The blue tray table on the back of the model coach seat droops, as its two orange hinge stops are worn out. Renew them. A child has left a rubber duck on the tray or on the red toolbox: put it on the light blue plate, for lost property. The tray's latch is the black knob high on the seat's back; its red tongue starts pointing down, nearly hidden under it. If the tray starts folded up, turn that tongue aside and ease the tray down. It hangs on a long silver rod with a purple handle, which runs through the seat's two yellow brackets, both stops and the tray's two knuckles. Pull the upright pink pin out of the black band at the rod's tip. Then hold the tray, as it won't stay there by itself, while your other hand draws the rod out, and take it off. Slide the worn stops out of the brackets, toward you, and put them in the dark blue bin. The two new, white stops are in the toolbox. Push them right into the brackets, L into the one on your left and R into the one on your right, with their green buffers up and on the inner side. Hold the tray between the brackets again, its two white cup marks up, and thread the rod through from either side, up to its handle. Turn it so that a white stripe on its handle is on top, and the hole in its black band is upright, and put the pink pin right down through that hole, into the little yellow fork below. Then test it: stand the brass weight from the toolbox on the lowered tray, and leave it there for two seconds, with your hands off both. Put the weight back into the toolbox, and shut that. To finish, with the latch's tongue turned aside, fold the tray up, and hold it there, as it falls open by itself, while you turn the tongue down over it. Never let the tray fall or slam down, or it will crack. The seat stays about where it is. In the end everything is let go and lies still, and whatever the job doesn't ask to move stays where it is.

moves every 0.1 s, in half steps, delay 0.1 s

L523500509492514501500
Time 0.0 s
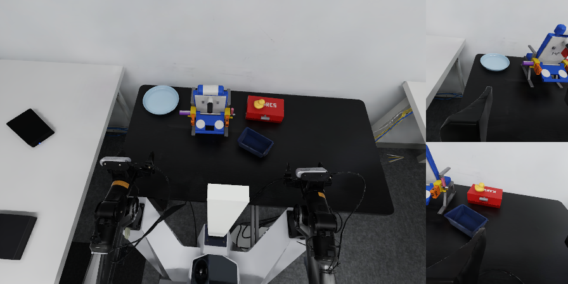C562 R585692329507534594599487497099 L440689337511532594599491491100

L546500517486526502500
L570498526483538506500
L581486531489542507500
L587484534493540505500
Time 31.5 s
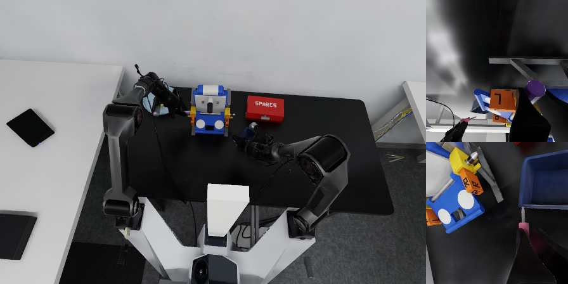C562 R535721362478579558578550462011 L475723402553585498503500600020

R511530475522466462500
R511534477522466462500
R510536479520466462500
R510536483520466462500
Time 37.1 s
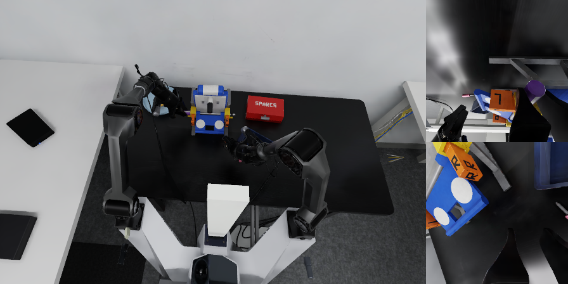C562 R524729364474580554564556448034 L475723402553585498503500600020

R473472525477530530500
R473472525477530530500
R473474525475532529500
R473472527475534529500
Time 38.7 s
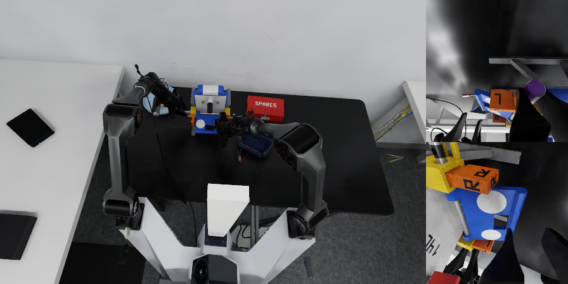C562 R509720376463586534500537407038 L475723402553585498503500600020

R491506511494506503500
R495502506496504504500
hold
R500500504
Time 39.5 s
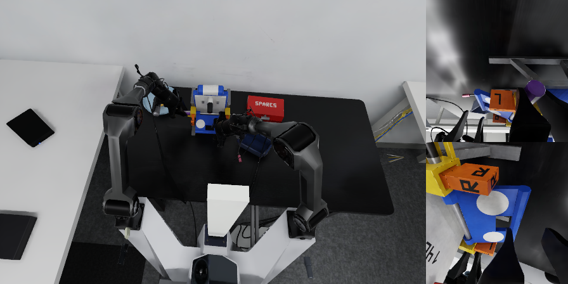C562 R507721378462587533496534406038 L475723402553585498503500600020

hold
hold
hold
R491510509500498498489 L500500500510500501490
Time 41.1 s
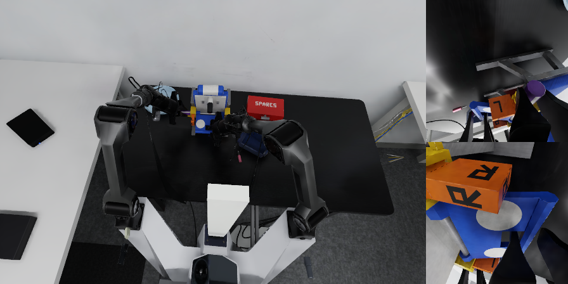C562 R504729382463587531497533406028 L475723403554580526503467594020

R494496501504500502479 L500502502528500499490
R494496501504500502479 L500502502516500500490
R496498502502500500490
R498498502502500500494
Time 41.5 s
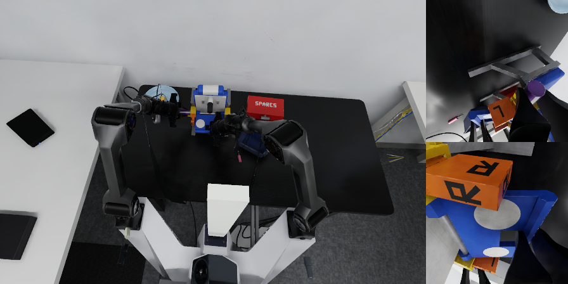C562 R504729382462587532497533406014 L475723403554575539502453588020

R498498502502500500494
R498498502502500500494
hold
hold
hold
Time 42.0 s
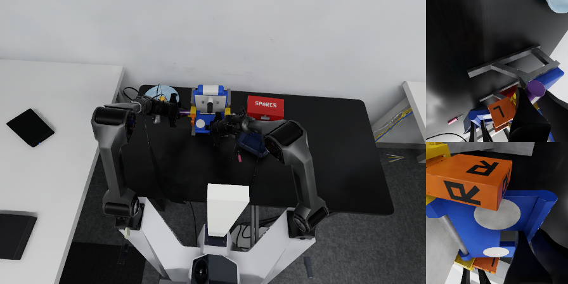C562 R504729382462587532497533406014 L475723403554575539502452588020

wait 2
L476502499
L452502499
L432502501
L415504503
L405502502
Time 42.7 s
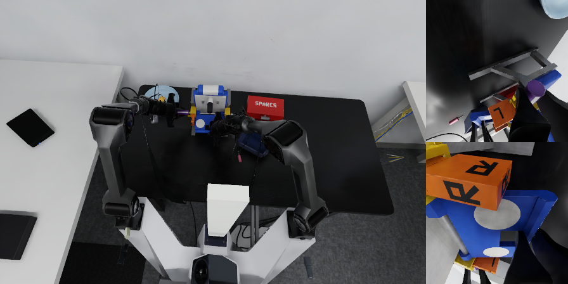C562 R504729382463587532497534406014 L471723403554574539502452588020

L401502501
L397502501
L395502503498500502490
L403500501
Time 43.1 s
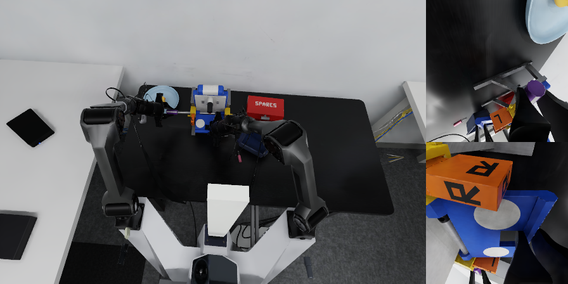C562 R504729382462587533497534406014 L458723403554574539502452588020

L401500501
L399498503
L401498501
L399496501
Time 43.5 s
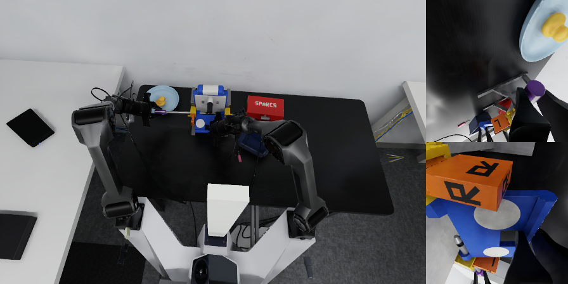C562 R504729382462587533497534406014 L445723404554575539502453588020

L403496501
L411494500
L430494498
L440494497
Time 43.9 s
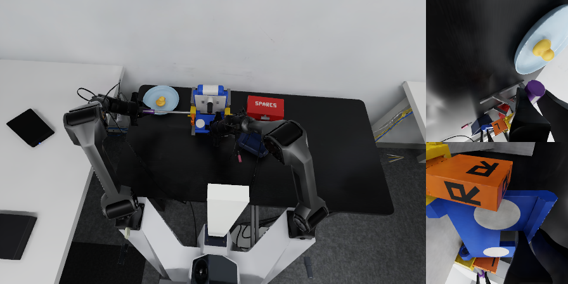C562 R504729382462587533497534406014 L432724405554575539502453588020

L446494498
L450492497
L454492497
L460492496
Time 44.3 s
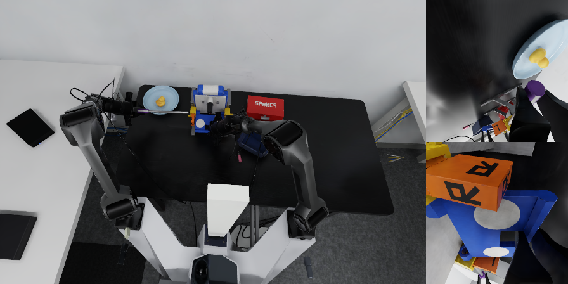C562 R504729382462587533497534406014 L426724405554575539502453588020

L464492496
L464492494
L464492494
L466492494
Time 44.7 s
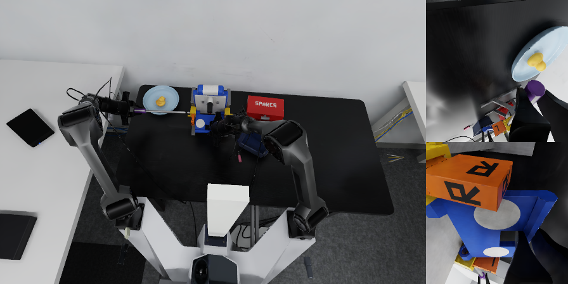C562 R504729382462587533497534406014 L423724405554575539502453588020

L472492495
L477492493
L481492494
L481492494
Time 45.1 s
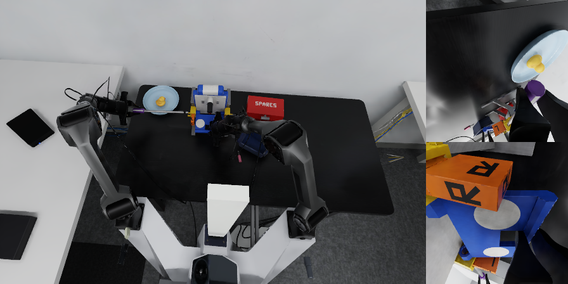C562 R504729382462587533497534406014 L421724405554575539503453588020

L481492494
L481492494
L485494494
L490498497
hold
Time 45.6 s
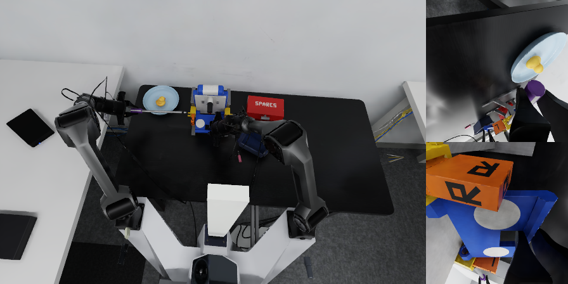C562 R504729382463587533497534406014 L419723405554575539502453588020

hold
hold
hold
R499488488 L509500489492486499490
R501476476 L516500480484474496490
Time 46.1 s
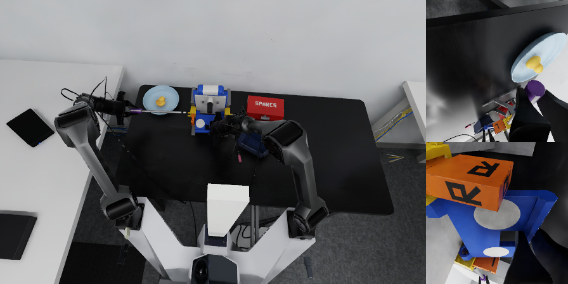C562 R504729382463587533497534406014 L419723404554575539502453588020

R499478454 L521506472479464494490
R499484434 L523508472479462494490
R499498419494502501490 L525514473481460494490
R499508415492502501490 L525518473481460494490
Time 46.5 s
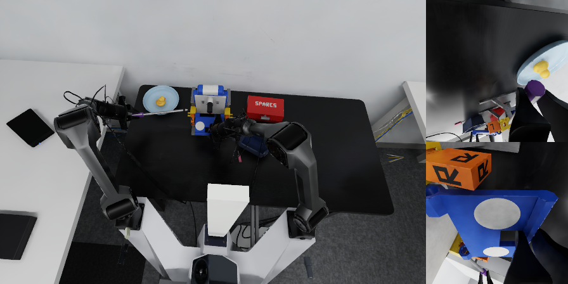C562 R503726375462587532498534406014 L422725399550578538485465592020

R503524416482504502490 L523520474481460494490
R508540422472508501490 L521520476481462494490
R510538443474508501490 L514514483486470496490
R512548441468508500490 L516514484486470496490
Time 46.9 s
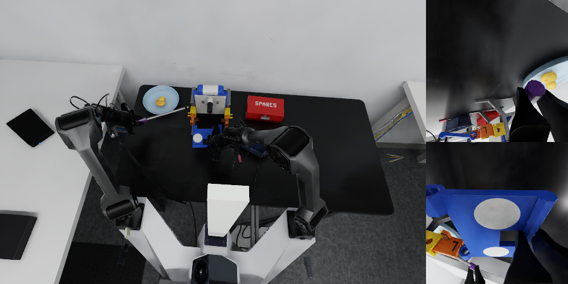C562 R502728363461589525500527404014 L425729394546580538466477591020

R517564435462508500490 L516516480484468496490
R518560442466508498490 L514514483488474497490
R519568454472508497490 L516518480486470496490
R516576464478508498490 L519522476484466496490
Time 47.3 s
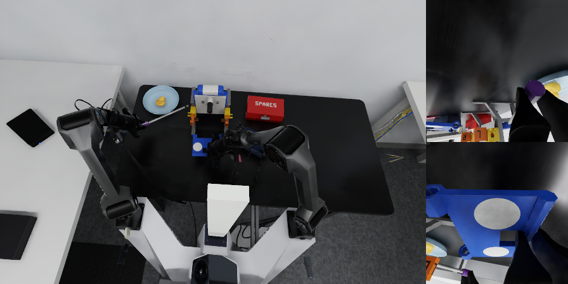C562 R501735355461591512500513401014 L427732391543582537452486587020

R515572475484508498490 L521530470480462496490
R516560486488510499490 L522534468479460494490
R517538494492510497490 L514522479484472496490
R517524494494510497490 L507526489490482499490
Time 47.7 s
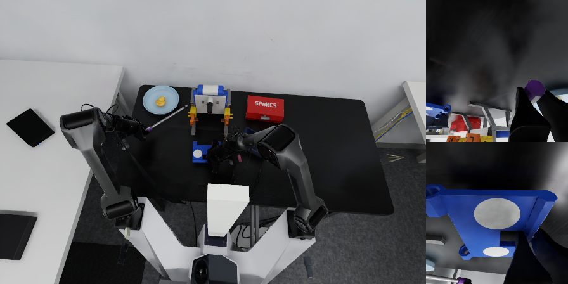C562 R501744352460591507500508400014 L430737386539585536437497577020

R517516496494510497490 L505530492494488501490
R515512496494508497490 L505536490496492502490
R517514494492508497490 L505538489496494502490
R517514494492508497490 L505532489
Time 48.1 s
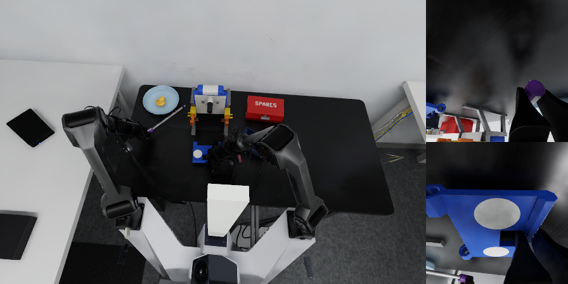C562 R501744352460591507500508400014 L431740386538585536431500573020

R515512494494508497490 L505524490
R513508495496506498490 L503522490
R508504497 L503524492
L503526492
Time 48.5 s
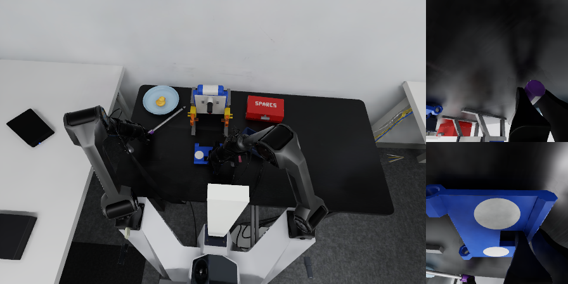C562 R503746351461592506498506400014 L431743386537585536431500572020

L503524494
L503518494
L503512494
L502508496
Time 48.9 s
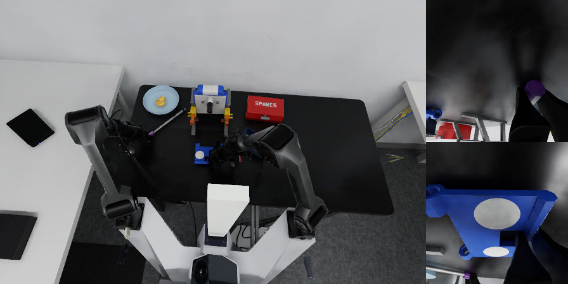C562 R503746352462592506497505400014 L431746385538586536430501572020

L503506494
L503506494
L503508494
L503506494
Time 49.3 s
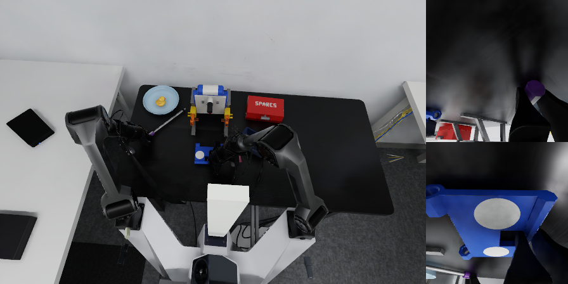C562 R503746352462592506497505400014 L431746385537586536431500572020

L501506494
L501504494
L501504494
L501504494
L500504496
L500502496
L500502496
L500502496
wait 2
R498500500500500500514 L500502498500500500515
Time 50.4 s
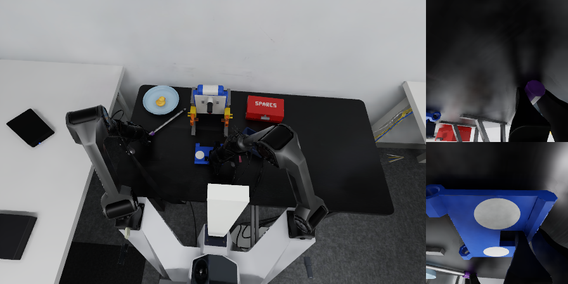C562 R503746352462592506497505400014 L431746385536586536431499572020

R498500500500500500513 L500502498500500500515
R498500500500500500510 L500500500500500500510
L498500504
L498500504
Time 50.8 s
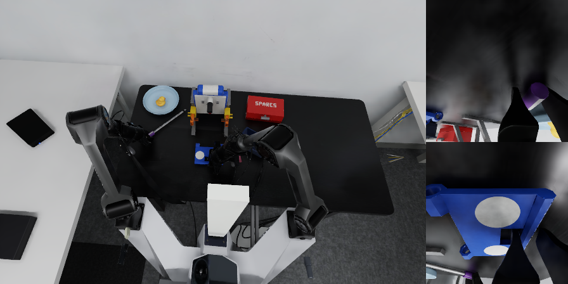C562 R503746352462592506496505400025 L432746384537586535431500572033

L498500504
R511472495 L490486497
R521446488498496500500 L485472488
R514442479502482498500 L480458482
R501452472505468494500 L476446483
R492470467507458493500 L483454494
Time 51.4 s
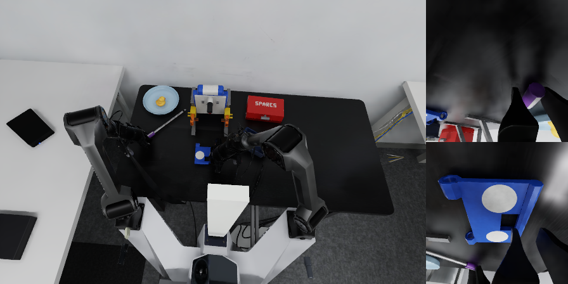C562 R505739351462592507500508400025 L430744382536587534431500573033

R487478468507454491500 L494468499
R481478476509454491500 L502478502
R480476484513454489500 L502480504503498494500
R479474492515454490500 L502480504
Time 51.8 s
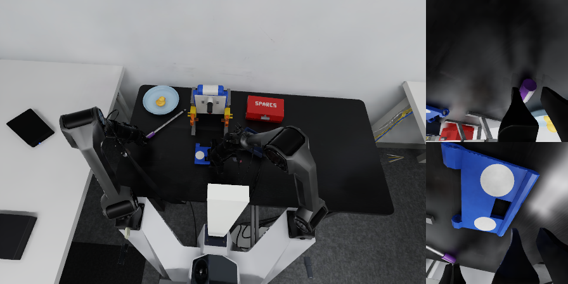C562 R503735347465594503525512404025 L428742381535587534431500572033

R480476498517456490500 L502480504
R481476504517456488505 L502486504
R481476508520458486505 L500492502
R482476514520458486500 L500496502
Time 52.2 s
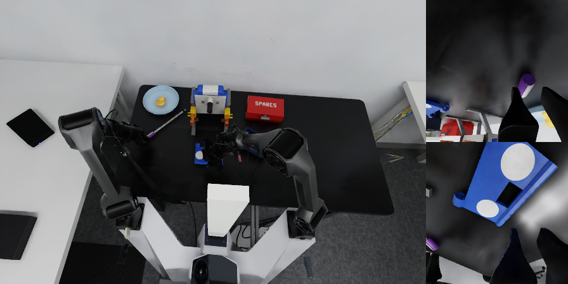C562 R500732348470595505548519414028 L429740381536586535431500572033

R484478518522460484500
R483478524522460482500
R483482526524462481500
R485484525524462481500
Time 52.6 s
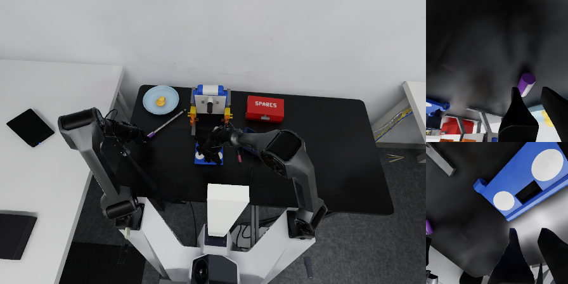C562 R496727352475596511567526430029 L429740381537586535430501572033

R487488523524464479500
R487486523525466477505
R487486523525466477505
R487486525527468475500
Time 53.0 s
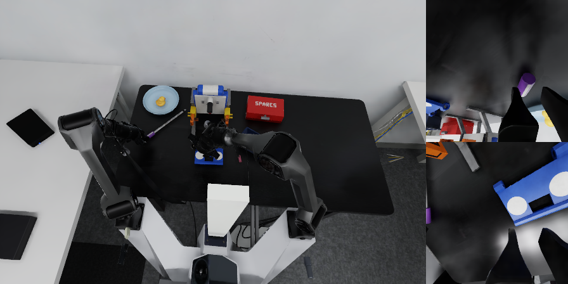C562 R493724356482596521582527449032 L429740381537586535430501572033

R487486527527468475500
R487484531529470475500
R488482535531472473500
R487480543533474473500
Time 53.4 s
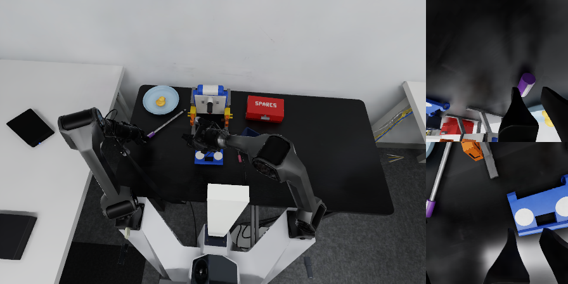C562 R490721361488594533592523469034 L429740381537586535430501572033

R487480549535476474500
R488480559535480474505
R487478565537482474505
R488476569537486474500
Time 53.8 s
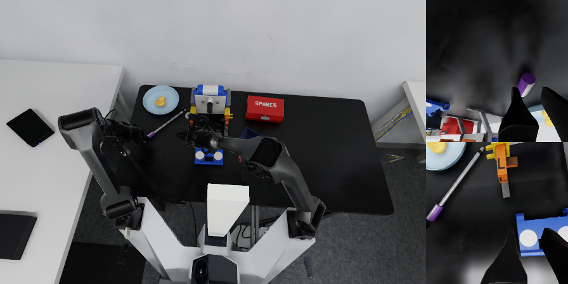C562 R487718369493587550598515486037 L429740381537586535430501572033

R491478567535490478500
R493482560528494481500
R497494548520496486500
R500502540513498489500
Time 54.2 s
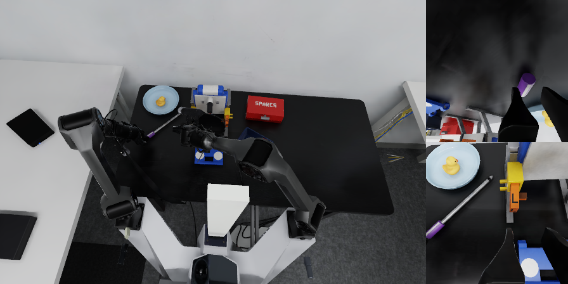C562 R484714379498577564600507495038 L429740381537586535430501572033

R502506532509500491500
R505506529509500491500
R509504527507500493500
R509504527507500493500
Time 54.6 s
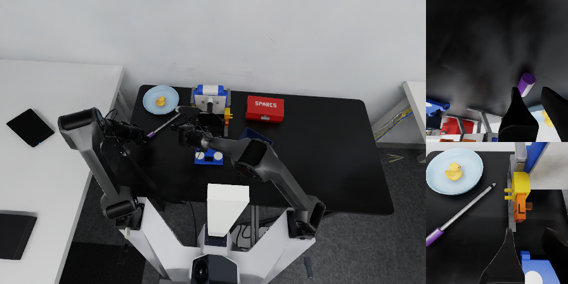C562 R482715383499574568600504497038 L429740381537586535430501572033

R509504527507502495500
R507504527507500495500
R508502521505500494500
R506500515
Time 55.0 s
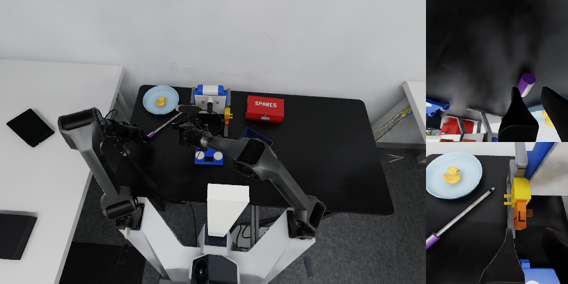C562 R483716386500572570600503498038 L429740381537586535430501572033

R505500511
R505500509
R505500507
R505500507
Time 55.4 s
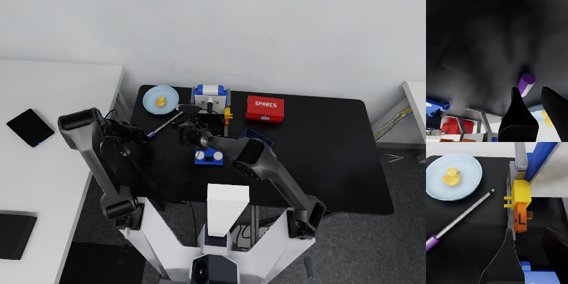C562 R483716387500572570600503497038 L429740381537586535430501572033

R507500507
R506500505
R504500502
hold
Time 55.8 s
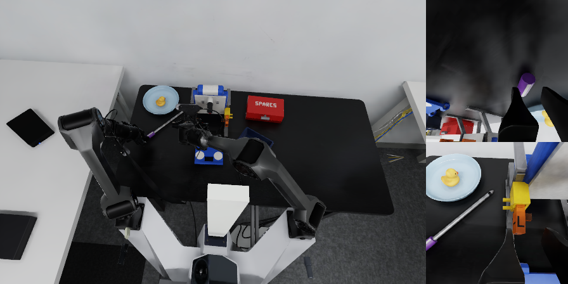C562 R483716388501571570600502497038 L429740381537586535430501572033

hold
hold
R498518516500502498490
R497536532502504496490
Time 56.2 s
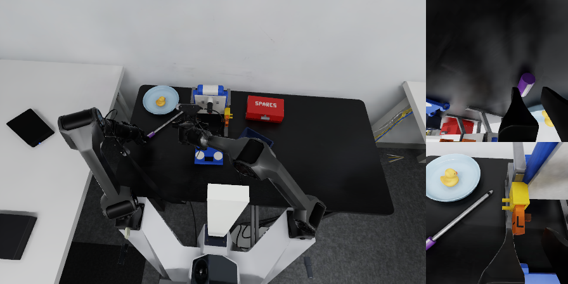C562 R483716388501571570600501497036 L429740381537586535430501572033

R498542536502502496494
R502540534
R502522520
R497506510
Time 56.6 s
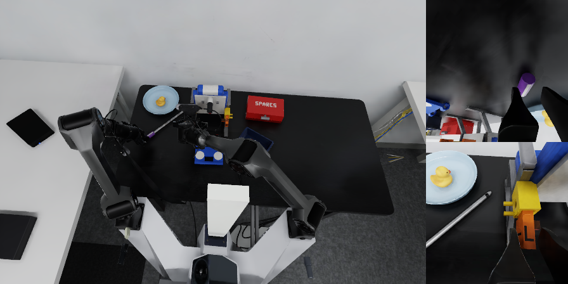C562 R484723393504570571600499496029 L429740381537586535430501572033

R494498503
R492496501
R494498499500498502480
R496500498500500502480
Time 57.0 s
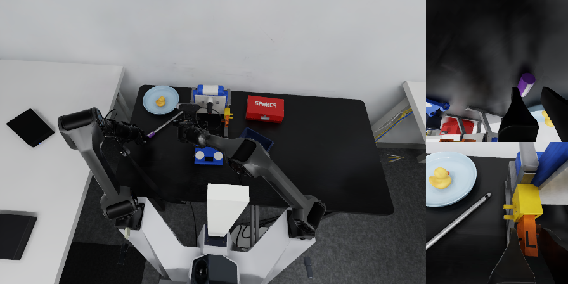C562 R483723394504570571600499496024 L429740381537586535430501572033

R496502498500500502490
R496502498
R496502498
hold
R496502479498498502505
R494500461
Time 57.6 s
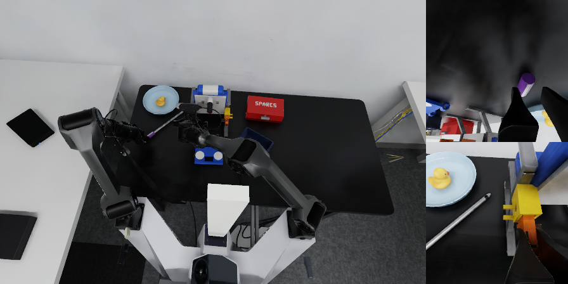C562 R484723394504570571600499496012 L429740381537586535430501572033

R498502445
R495502437
R510488431496498500500
R526472430492498499500
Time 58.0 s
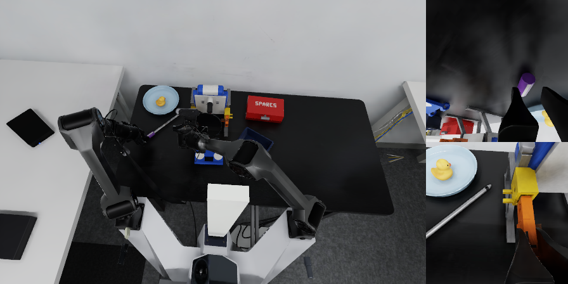C562 R484724387504571570600499496012 L429740381537586535430501572033

R526462445494498501500
R535452454492496503500
R547454453488494503500
R556454450484494500500
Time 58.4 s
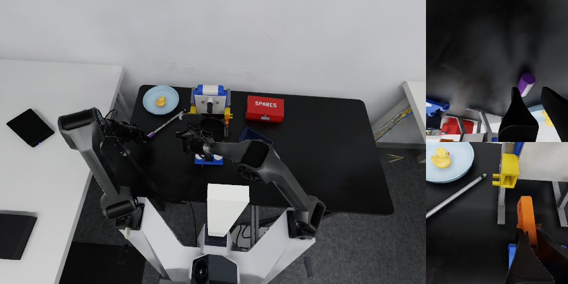C562 R489719377502574567600497499012 L429740381537586535430501572033

R564460453482492500500
R573466460480490500500
R576472464478490498500
R581484475476490497500
